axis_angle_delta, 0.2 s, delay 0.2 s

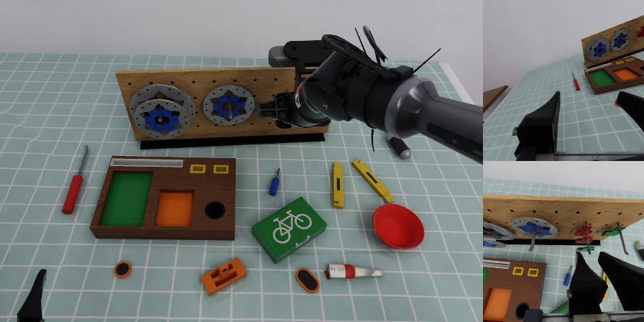R 472 -70 145, 64 7 -77, 11 -99 0, 34. L 177 314 151, 96 7 -25, -2 -95 -32, 100. Camera 34 32 551, 63 -2 -78, 0 -100 3

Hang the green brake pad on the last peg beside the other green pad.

right position: 0.1 -0.4 0.4; rotation: 0.88 0.10 -0.46 0.8; gripper: 3.3
